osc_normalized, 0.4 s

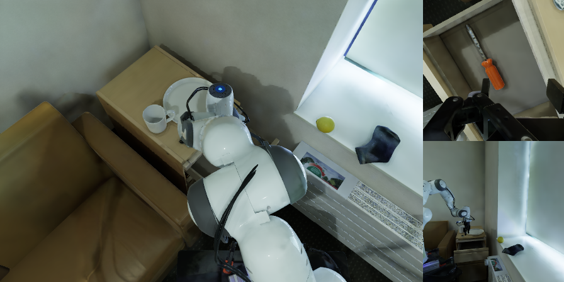R 583 178 264, -1 2 -100, 91 41 0, 68. Camera 52 188 1330, 45 1 -89, 2 -100 0

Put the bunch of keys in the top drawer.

[0.135, 0.555, -0.025, 0.004, -0.006, -0.344, -0.53]
